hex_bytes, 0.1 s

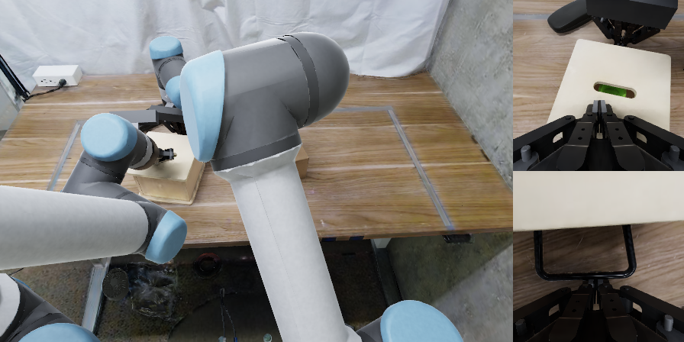R -209 700 732, 0 100 0, -98 0 18, 1. L -245 602 555, -5 81 58, 100 0 8, 1. Camera 736, 0 76 65, 100 -1 0

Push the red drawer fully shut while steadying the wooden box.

7FA8007FE800800800FFF800810811800800800FEC
